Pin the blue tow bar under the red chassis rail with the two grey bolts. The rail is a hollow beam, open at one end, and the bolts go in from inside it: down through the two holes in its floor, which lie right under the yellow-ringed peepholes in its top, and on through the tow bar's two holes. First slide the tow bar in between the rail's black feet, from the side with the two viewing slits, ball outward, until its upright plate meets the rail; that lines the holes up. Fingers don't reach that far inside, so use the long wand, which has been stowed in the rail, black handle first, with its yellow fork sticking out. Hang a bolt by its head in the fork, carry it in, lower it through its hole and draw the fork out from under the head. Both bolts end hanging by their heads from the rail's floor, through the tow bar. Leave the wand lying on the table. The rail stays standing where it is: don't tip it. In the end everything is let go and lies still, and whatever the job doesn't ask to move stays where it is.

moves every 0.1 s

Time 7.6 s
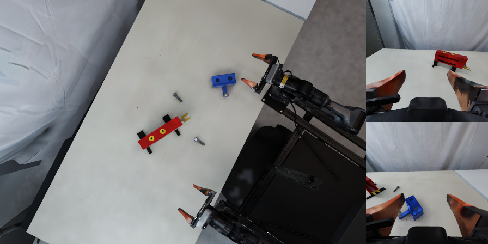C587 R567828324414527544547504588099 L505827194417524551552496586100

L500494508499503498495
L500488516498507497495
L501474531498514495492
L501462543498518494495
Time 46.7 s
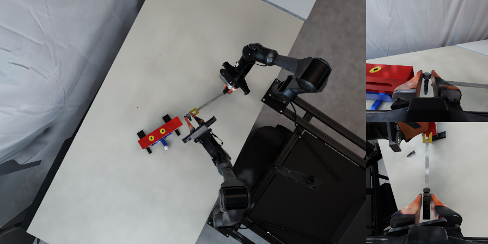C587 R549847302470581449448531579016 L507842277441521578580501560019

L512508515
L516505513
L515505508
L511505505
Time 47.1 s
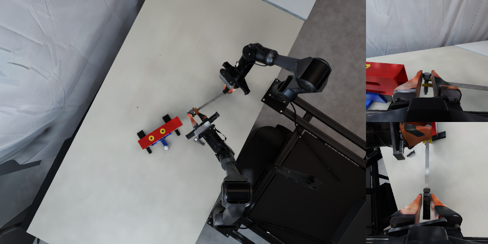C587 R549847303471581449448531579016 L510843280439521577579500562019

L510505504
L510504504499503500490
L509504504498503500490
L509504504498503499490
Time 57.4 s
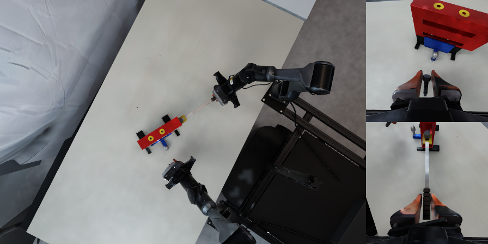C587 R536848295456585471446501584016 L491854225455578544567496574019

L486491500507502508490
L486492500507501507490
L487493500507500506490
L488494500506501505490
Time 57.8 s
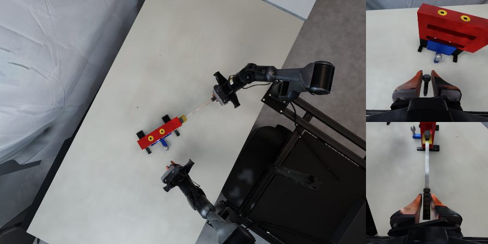C587 R536848295456585471446501584016 L488854223452573548567496574019

L488495500505502505490
L488496500504502504490
L490496501504501504490
L492495503504500503490
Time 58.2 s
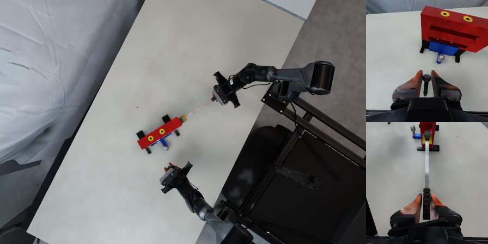C587 R536848295456585471446501584016 L486854222451571551569496572019

L494494504503500502490
L494494505503500502490
L494494505503500502490
L494494505503500502490
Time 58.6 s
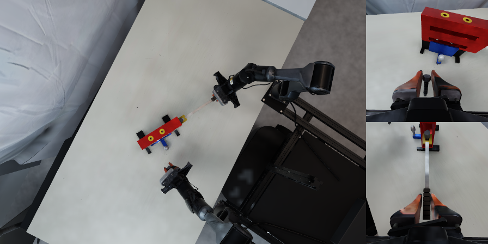C587 R536848295456585471446501584016 L486854222450570552569496572019

L495495504
L496496503
L497496503
L497497502
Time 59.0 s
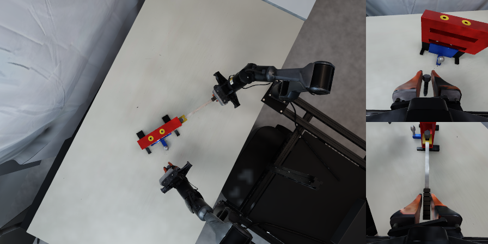C587 R536848295456585471446501584016 L485854222450569553569495572019

L497498502
L499499501
hold
hold
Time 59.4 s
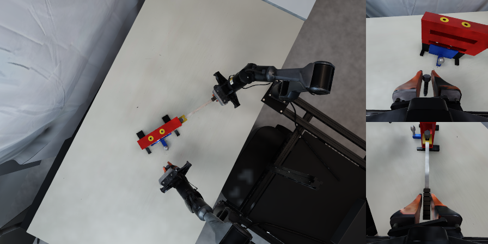C587 R536848295456585471446501584016 L485853223450568553569495572019

hold
R499499500
R499498500
R497497499500500501490
R495496498
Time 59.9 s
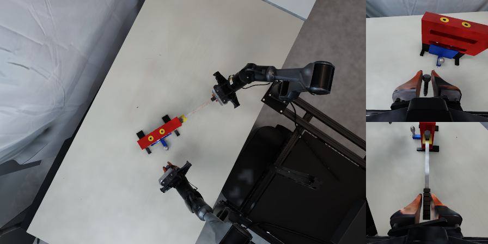C587 R536847295455584471446501584016 L485853223449568553569495572019

R489496493
R484497489
R475500483499501502490
R468503480499502503490
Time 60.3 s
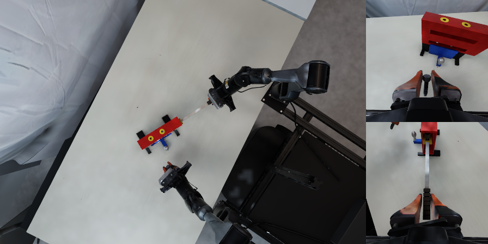C587 R530847290456584469446502584016 L485853223449568553569495572019

R464504478499502505490
R462504476498502505490
R473502484498502504490
R475502486499502504490
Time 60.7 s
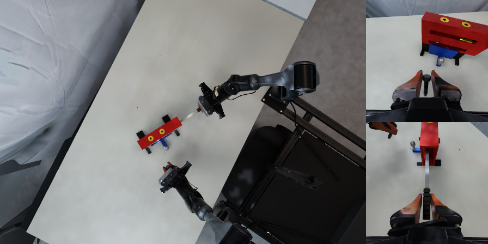C587 R520849283453582468447502585016 L485853223449568553569495572019

R476502487499501505490
R474501487499501505490
R482500492500501504490
R484499494500501503490
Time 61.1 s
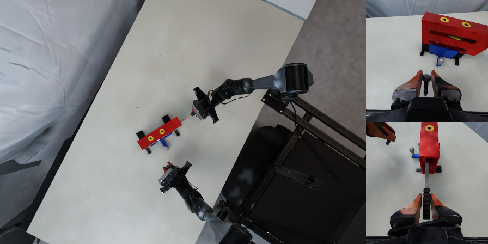C587 R514850279450580467447502585016 L485853223449568553569495572019

R486500494500501503490
R486500494500501503490
R487499495500501503490
R488499496
